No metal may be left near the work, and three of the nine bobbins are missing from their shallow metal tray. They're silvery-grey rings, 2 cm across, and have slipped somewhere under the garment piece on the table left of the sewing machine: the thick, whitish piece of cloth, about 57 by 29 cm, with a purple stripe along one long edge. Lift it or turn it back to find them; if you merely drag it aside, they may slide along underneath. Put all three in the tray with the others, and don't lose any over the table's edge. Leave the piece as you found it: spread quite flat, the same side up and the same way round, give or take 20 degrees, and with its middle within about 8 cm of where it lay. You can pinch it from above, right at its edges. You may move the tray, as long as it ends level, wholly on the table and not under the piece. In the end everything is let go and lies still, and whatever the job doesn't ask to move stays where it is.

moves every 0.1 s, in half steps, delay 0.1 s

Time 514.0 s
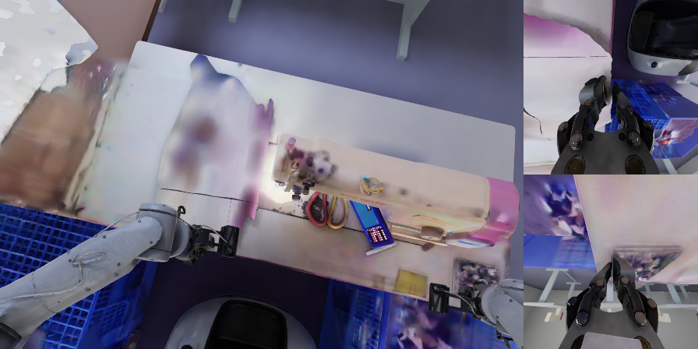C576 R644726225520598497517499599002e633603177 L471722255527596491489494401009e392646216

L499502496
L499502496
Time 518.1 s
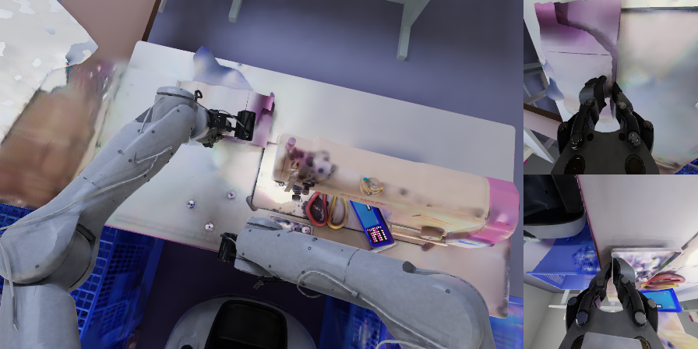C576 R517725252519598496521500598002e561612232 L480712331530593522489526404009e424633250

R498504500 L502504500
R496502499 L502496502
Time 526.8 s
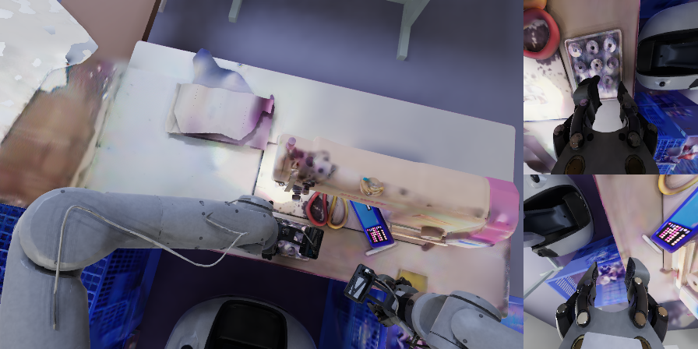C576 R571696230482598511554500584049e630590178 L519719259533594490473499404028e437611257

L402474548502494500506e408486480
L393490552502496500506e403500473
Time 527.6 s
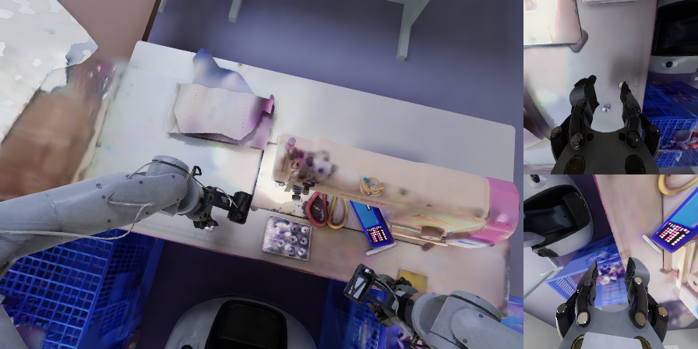C576 R571696230482598511554500584049e630591178 L477716278534594491476500403040e407607246

L423518537
L444520527
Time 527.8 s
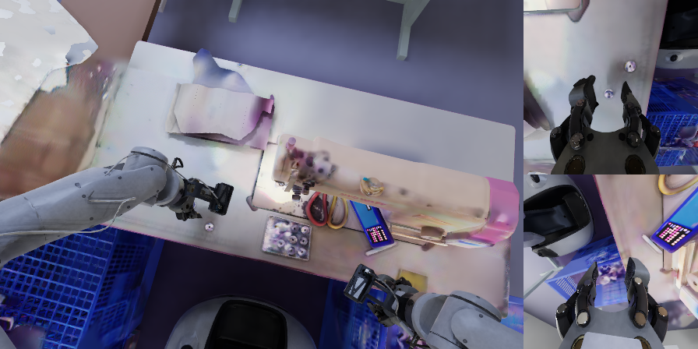C576 R571696230482598511554500584049e630591178 L468717283534594492477500403042e403609244

L472512513
L488504504
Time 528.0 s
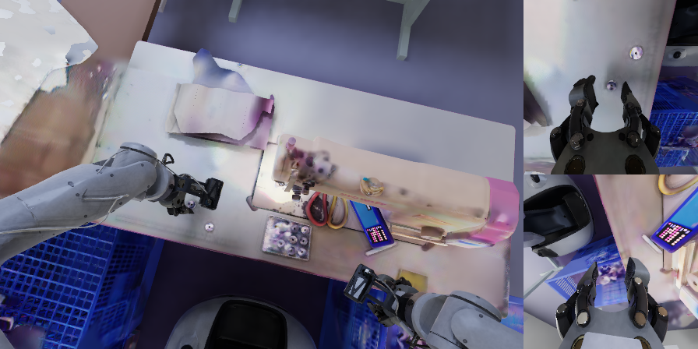C576 R571696230482598511554500584049e630591178 L463719285534594493477501403042e402610243

hold
hold
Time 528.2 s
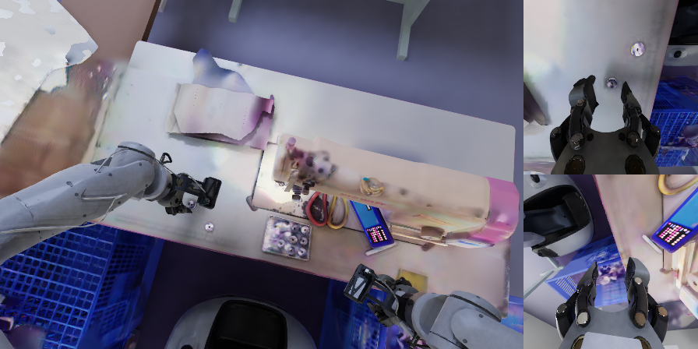C576 R571696230482598511554500584049e630591178 L462719285534594493477501403042e402610243

L491514495
L484530490
L487536492
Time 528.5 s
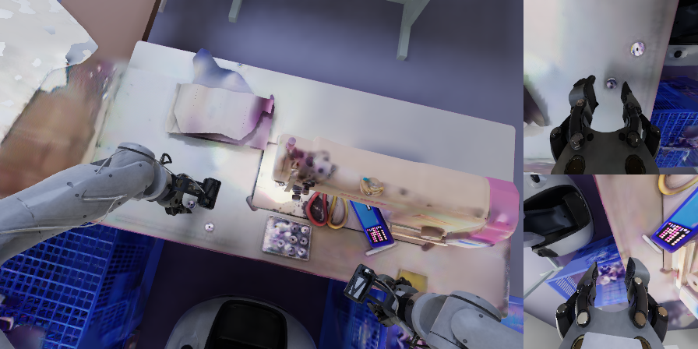C576 R571696230482598511554500584049e630591178 L462721285534594493477501403042e402611243

L493534495
L500518498498500500468
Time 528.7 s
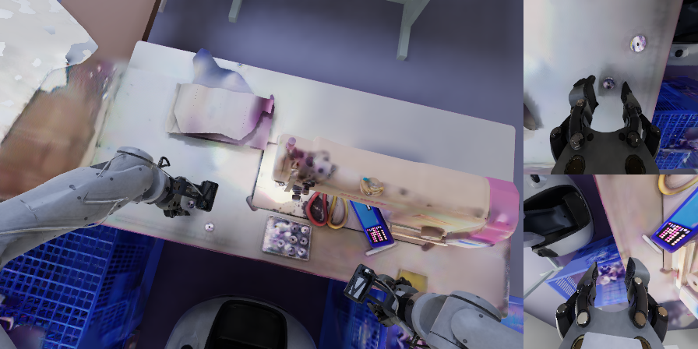C576 R571696230482598511554500584049e630591178 L461724284534594493477501403042e402613243

L498506498498500502468
L500500500500500500479
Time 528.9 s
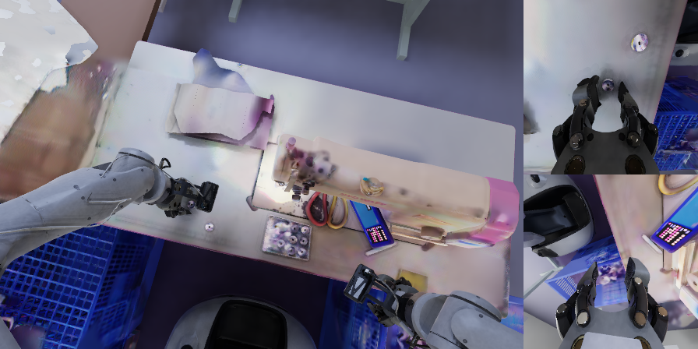C576 R571696230482598511554500584049e630591178 L460726284534594492477500403024e402613243

L500500500500500500492
L500500500500500500492
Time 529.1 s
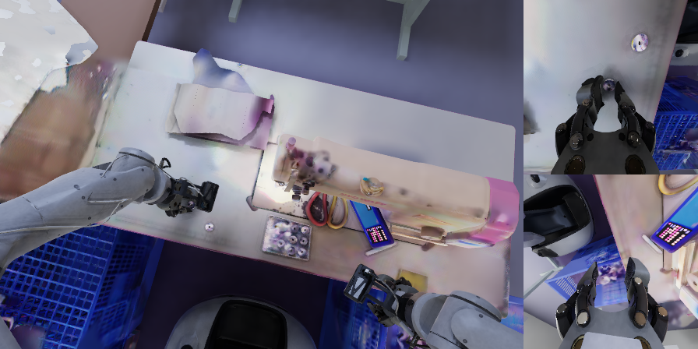C576 R571696230482598511554500584049e630591178 L460726284534594492477500403018e402613243

L500500500500500500492
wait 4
L500476500
L500452500
L533440491506500499490
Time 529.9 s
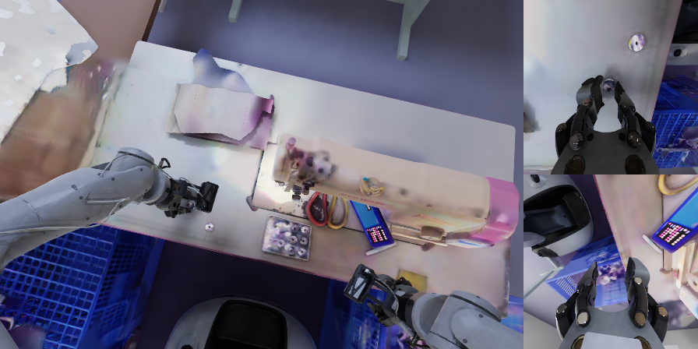C576 R571696230482598511554500584049e630591178 L460723284533594491477499403018e401612243

L565442475508500499490
L600462456507502495490
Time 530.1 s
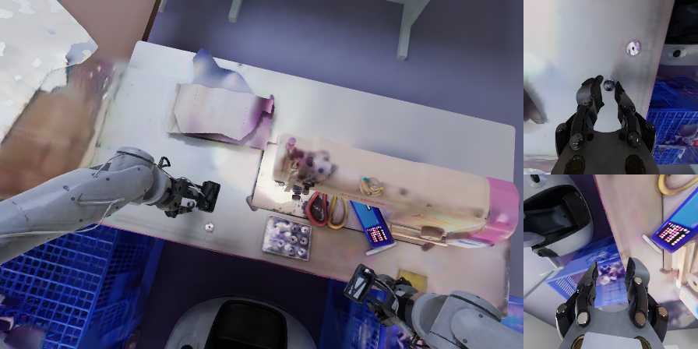C576 R571696230482598511554500584049e630591178 L464718282533594494478501402018e400609242

L612484452512502496490
L621494446510504496490
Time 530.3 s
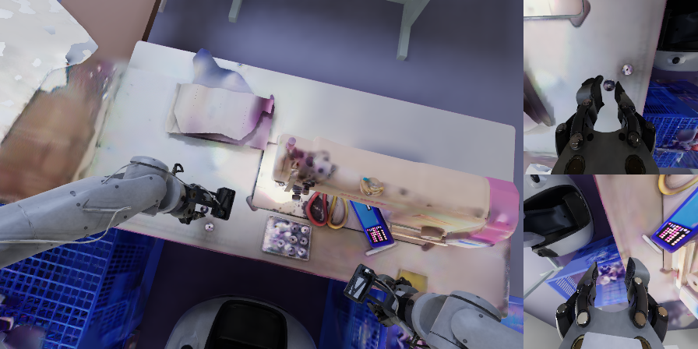C576 R571696230482598511554500584049e630591178 L474715279534594498479506402018e401608243

L622496450508504497490e545528531
L624496466508504497490e558538533
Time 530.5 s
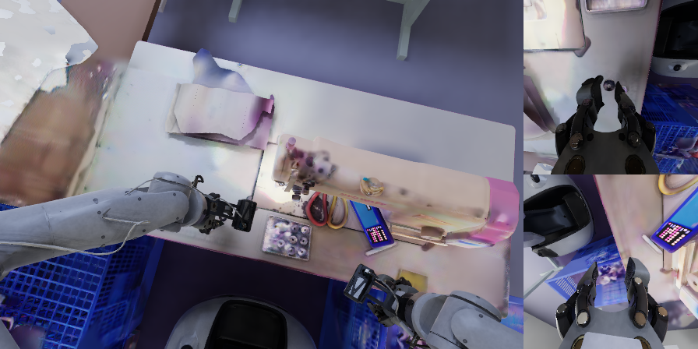C576 R571696230482598511554500584049e630591178 L486714274535594502479510403018e406609246

L630496475508504497490
L630496487510504496490
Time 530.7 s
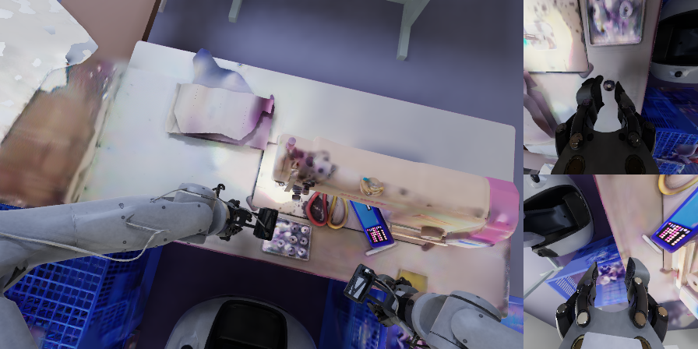C576 R571696230482598511554500584049e630591178 L498714271535594504478513403018e412613249

L629498494510502496490
L599524496508502499490e576548518
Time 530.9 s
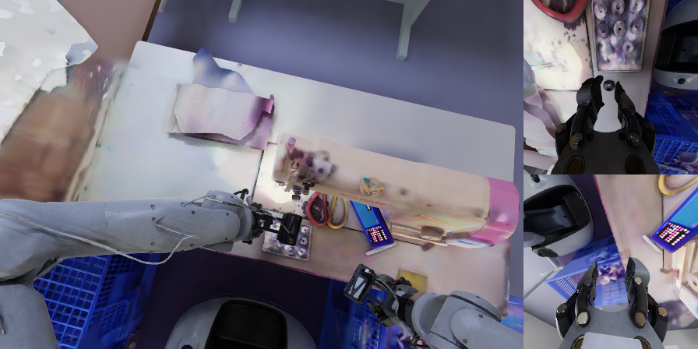C576 R571696230482598511554501584049e630591178 L511714271536593508477517404018e421615253

L572546497506502499490e560558507
L532556497
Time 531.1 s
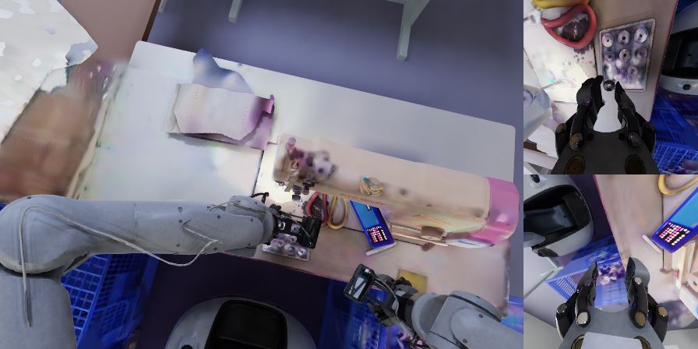C576 R571696230482598511554501584049e630591178 L520717271537593510476520405018e429620255

L512546496
L500526500
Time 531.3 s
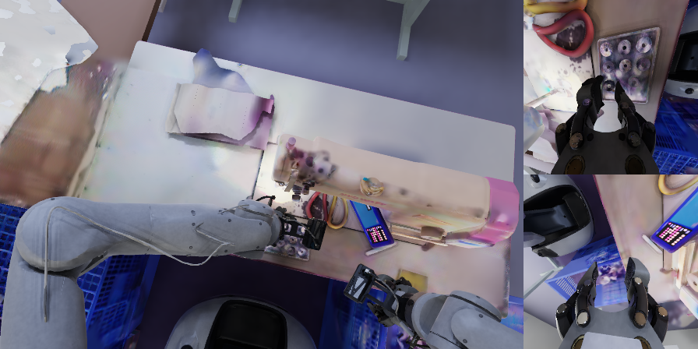C576 R571696230482598511554501584049e630591178 L523722270537592511477520405018e432624255

L500510498
hold
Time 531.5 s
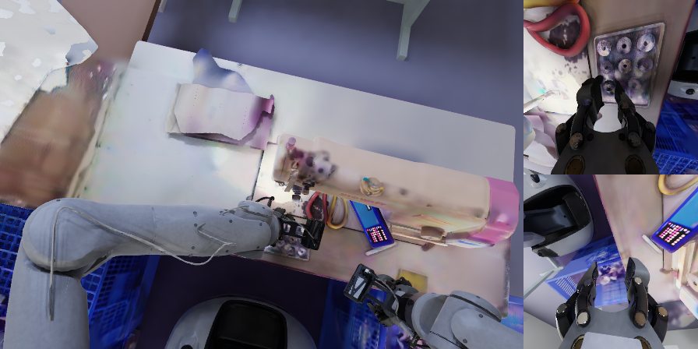C576 R571696230482598511554501584049e630591178 L523724270537592511477520405018e433625255

hold
hold
L502500500500500500514
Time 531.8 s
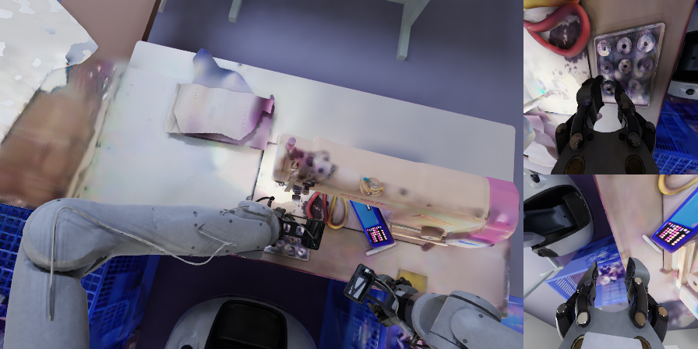C576 R571696230482598511554501584049e630591178 L523724270537592511477520405018e433625255

L502498500500500500511
L500498500500500500508
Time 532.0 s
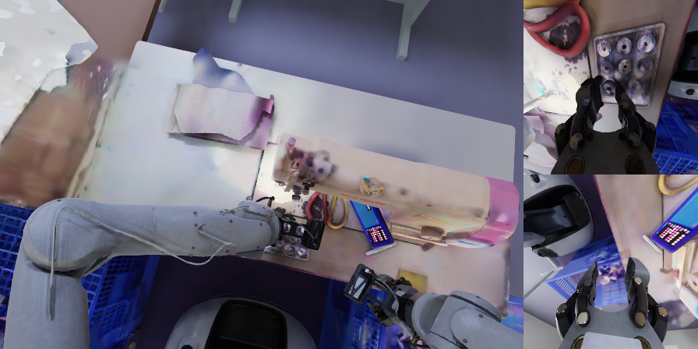C576 R571696230482598511554501584049e630591178 L523724270537592511477520405024e433625255

hold
L500476500
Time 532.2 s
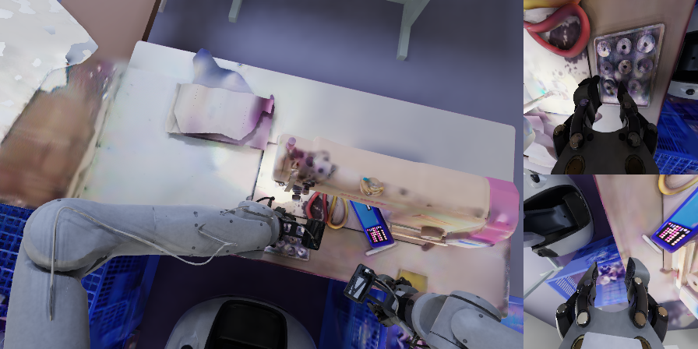C576 R571696230482598511554501584049e630591178 L523724270537592511477520405028e433625255

L500456500
L466448503496500499500
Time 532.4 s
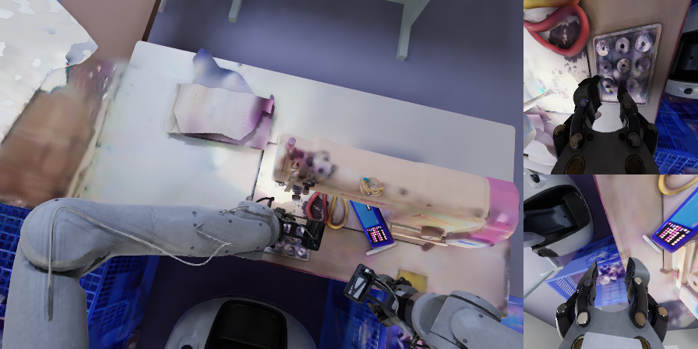C576 R571696230482598511554501584049e630591178 L523722270536593510477520405028e431624255

L430452503490500500500
L396474506488498502507
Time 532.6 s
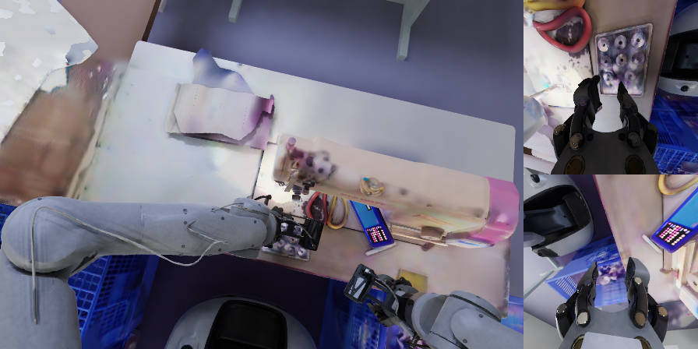C576 R571696230482598511554501584049e630591178 L518717269536593507476517404028e427621254

L385492502486498502507e405494461
L376502499485498504509e405502452
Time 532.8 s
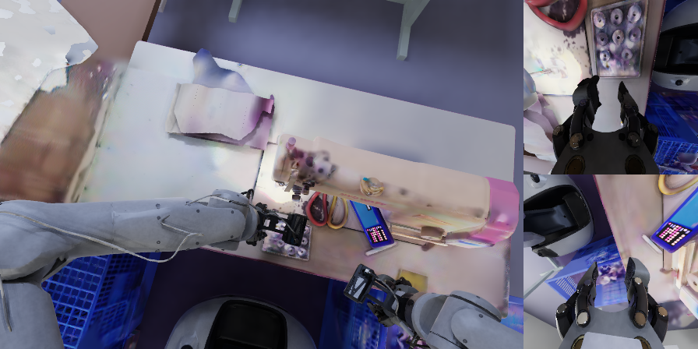C576 R571696230482598511554501584049e630591178 L508715270536593503476512404032e418618251

L380502499484498503506
L389506500488498500506
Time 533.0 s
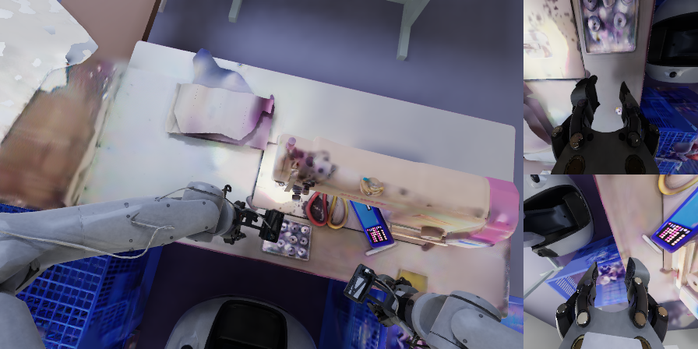C576 R571696230482598511554501584049e630591178 L495715269535594497476506403037e408618247

L391514501490496502500
L415520499494498503500
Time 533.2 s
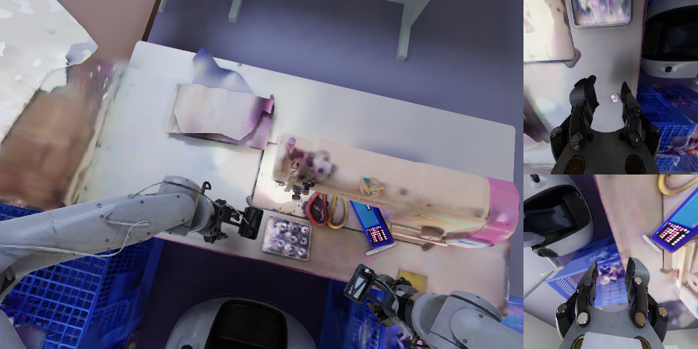C576 R571696230482598511554501584049e630591178 L484716269535594494477502403040e402617242

L438524502
L469514497e483512482
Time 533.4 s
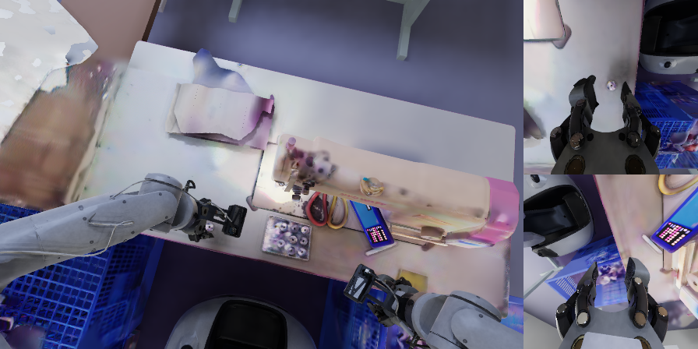C576 R571696230482598511554501584049e630591178 L476718270534594493477501403041e398617239

L487506496e493510491
hold
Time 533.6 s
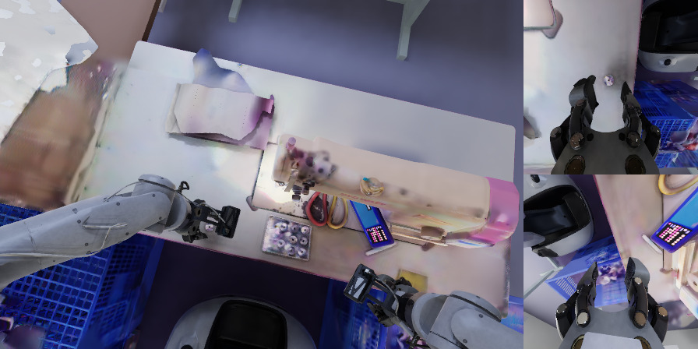C576 R571696230482598511554501584049e630591178 L473719269533594493477500403041e396618238

hold
hold
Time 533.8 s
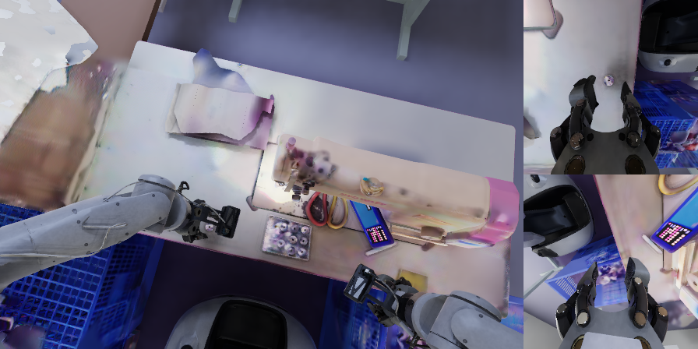C576 R571696230482598511554501584049e630591178 L473719269534594493477500403041e396618237

L500516500
L500532502
L498536500
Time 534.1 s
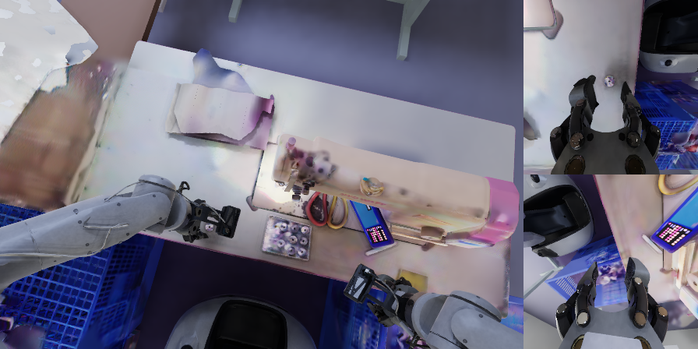C576 R571696230482598511554501584049e630591178 L474721270534594493477501403041e397619238

L498532498
L500520498498500500468
